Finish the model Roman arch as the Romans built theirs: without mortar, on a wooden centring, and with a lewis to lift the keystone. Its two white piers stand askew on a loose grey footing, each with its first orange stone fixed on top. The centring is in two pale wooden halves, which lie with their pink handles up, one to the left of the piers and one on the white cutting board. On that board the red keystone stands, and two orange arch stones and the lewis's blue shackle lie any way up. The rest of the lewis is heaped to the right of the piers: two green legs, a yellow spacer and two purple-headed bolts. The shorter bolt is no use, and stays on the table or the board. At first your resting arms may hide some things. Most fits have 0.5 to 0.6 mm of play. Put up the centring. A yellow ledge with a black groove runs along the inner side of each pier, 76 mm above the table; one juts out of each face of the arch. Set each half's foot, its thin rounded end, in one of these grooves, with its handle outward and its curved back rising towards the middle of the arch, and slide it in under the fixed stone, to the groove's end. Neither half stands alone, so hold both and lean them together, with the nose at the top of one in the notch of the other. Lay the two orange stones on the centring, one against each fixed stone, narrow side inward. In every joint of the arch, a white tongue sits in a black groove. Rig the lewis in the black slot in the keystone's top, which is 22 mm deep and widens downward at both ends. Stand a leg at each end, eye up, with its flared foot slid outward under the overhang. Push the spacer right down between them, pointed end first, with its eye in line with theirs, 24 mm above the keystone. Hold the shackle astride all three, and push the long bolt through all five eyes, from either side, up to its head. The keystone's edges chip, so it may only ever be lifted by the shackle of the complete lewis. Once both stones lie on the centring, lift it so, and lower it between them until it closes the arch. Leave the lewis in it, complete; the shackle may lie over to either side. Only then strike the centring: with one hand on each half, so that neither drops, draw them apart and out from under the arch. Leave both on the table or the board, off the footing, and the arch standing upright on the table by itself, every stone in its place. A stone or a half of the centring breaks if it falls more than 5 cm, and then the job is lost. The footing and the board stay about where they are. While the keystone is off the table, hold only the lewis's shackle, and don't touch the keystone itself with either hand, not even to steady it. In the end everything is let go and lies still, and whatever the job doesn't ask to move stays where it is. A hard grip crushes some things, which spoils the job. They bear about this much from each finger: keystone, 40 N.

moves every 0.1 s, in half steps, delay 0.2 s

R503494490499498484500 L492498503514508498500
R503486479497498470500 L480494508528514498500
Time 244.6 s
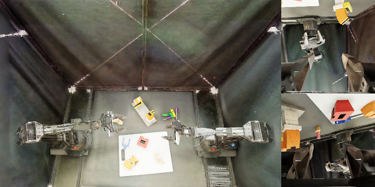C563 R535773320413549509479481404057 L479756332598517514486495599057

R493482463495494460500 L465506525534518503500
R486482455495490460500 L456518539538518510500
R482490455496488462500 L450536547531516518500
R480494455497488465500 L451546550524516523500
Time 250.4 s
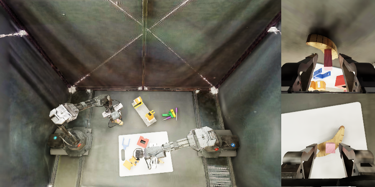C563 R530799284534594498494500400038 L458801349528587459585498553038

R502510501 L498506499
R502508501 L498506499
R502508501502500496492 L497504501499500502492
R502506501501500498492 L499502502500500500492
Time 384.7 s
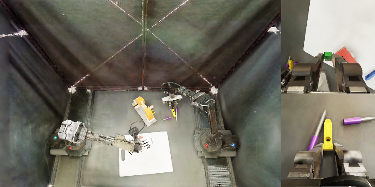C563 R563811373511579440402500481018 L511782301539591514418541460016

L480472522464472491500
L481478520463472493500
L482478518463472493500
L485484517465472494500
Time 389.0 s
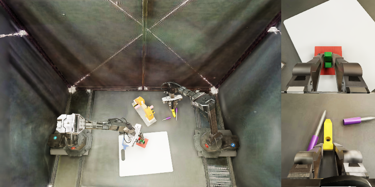C563 R563811373511579440402500481018 L505795308547585476458498409016

L510508494
L507506490
L506504492
L504506493
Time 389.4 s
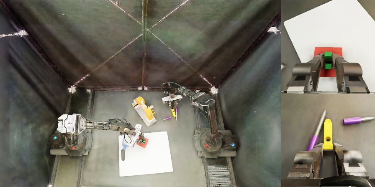C563 R563811373511579440402500481018 L506796308549584476459499409016

L504504493
L505504494
L504506493
L504504493
L505502494
L504504493
L505502494
L504504493
L504506493
L504504493
L504504493
R495490497512492508490 L504504493499502502514
R491480491524486519490 L503504495499502502507
R478466482534480526490 L504500493500504500509
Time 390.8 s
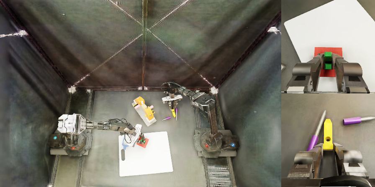C563 R563811372511579440402500481018 L507796308549584476459498409018

R465458472536478527490 L505494494
R454452457536478527490 L503496495501502498510
R450448451534480526490 L504496497500500500508
R462462464524486519490 L503494499
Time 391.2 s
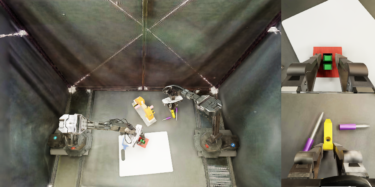C563 R559805368504591458405490469018 L507797308548584476458498409031

R463464462521486517490 L494486504
R459462457522486518490 L487476505
R453460455524486519490 L484466505
R448460448522486518490 L478460509
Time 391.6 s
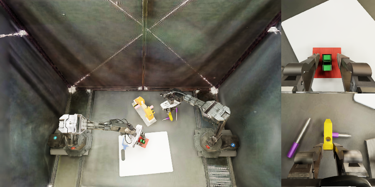C563 R553798361497596472410485459018 L506796307547585476457498410035

R450458448522486518490 L471460515
R448456448524486519490 L467460517
R465472463516490512490 L474474516
R464472464516492512490 L474478512505504503500
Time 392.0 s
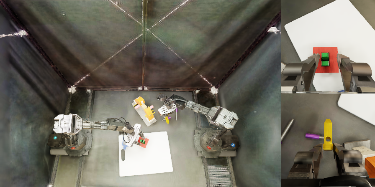C563 R544791352488598484415482450018 L503788308548584475456499410035

R459470462520492514490 L469474509512512503500
R448462448521488517490 L464470509515518505500
R459470457515488514490 L473476509512512503500
R459470462515490514490 L468480507511512505500
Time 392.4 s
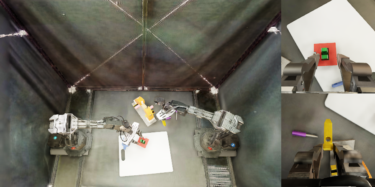C563 R537786345481598493420481444018 L499784309545586477450502413035

R453464464519492516490 L461480503513516506500
R445460453522488518490 L451480500514520507500
R453466459517488515490 L461484499513516506500
R451462460519488516490 L455490496513518509500
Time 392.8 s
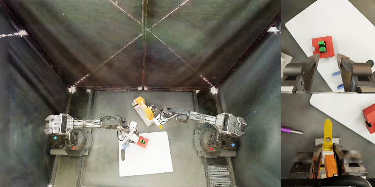C563 R530782337474597502424481438018 L493781309540589479442506418035

R444458459522488520490 L448490492515520510500
R434452448524484523490 L440486491517522511500
R451464460518488518490 L456492494512516508500
R451468460521488517490 L453496492513518509500
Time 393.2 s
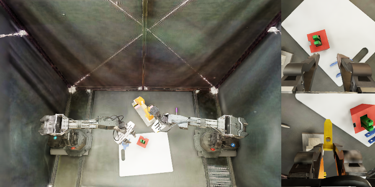C563 R523777329466593510430482431018 L485777308534593483434510426035

R443468457524488519490 L444496491517524511500
R443472452522486518490 L447494490516522508500
R442476445526480519490 L442498487519526511500
R443478448531480522490 L436502484522530513500
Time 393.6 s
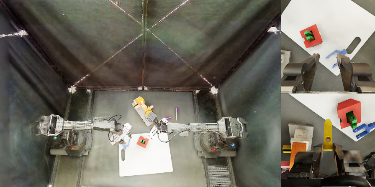C563 R516773322457588518436485424018 L478775306528595487425513435035

R441478447536478527490 L440516482527536518500
R445480449536476527490 L450526480528536520500
R459492462538474527490 L466532479527536518500
R470500474538476527490 L478532480528536516500
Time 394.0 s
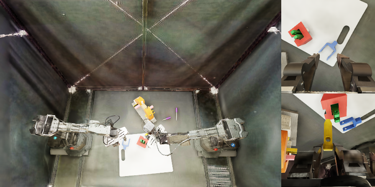C563 R507769313443577529446491416018 L469775302519598496413515453035

R481514484526482519490 L491540482528536516500
R490520488518486513490 L498546481528536516500
R494516495511492505490 L507548486529536514500
R496512494506494501490 L517548488527536513500
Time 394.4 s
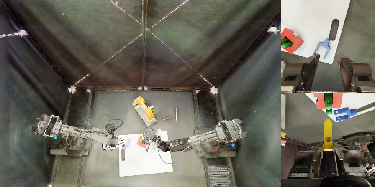C563 R504770311430563534454497411018 L467781298511599508404512475035

R496506494 L520554492529538514500
R497506492 L521552494527536513500
R497506492 L513534500518524509500
R497506492 L512530503518522509500
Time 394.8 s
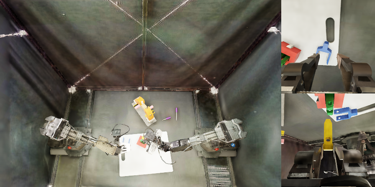C563 R504771311429562534456499410018 L469789296506598520400507495035

R497504492 L512532508521524508500
L511530505519524507500
L508524506512516503500
L506520510505508503500
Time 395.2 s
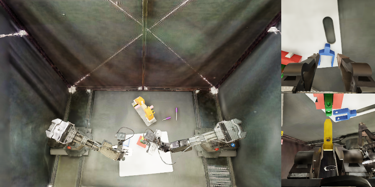C563 R504772310429562534457500410018 L471796296505595530401501512035

L503518513
L502520514
L500520518504502502500
L497522519
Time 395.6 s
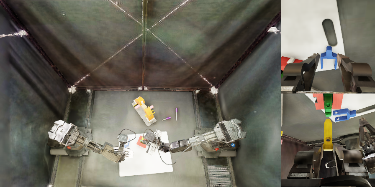C563 R504772310429562534457500410018 L472798295506595531401501516035

L493522519505502503500
L492516516505500504500
L494510517
L492508516
